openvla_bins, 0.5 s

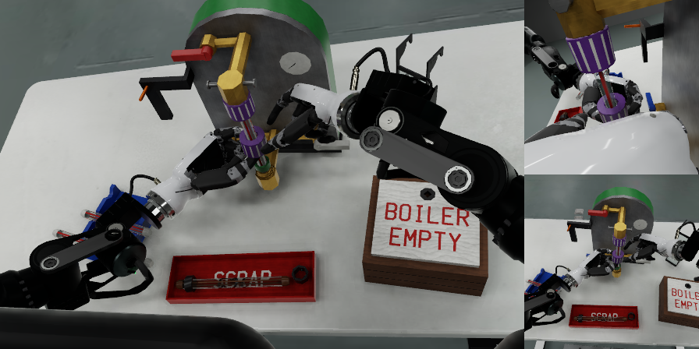R 8 -57 728, -86 27 43, 14 -69 71, 52, tips -42 116 190, -42 184 204, -49 122 152, -69 128 142, -89 134 133. L -8 -36 760, 87 -28 -40, 0 -82 58, 14, tips 37 103 197, 40 153 209, 44 111 154, 66 116 149, 87 119 142. Camera 714, -22 -54 -81

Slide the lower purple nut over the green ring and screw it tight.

123 131 134 129 139 127 157 128 128 128 128 128 128 128 128 128 128 128 128 128 128 128 128 128 128 128 128 128 0 128 128 128 128 128 128 128 128 128 128 128 128 128 128 128
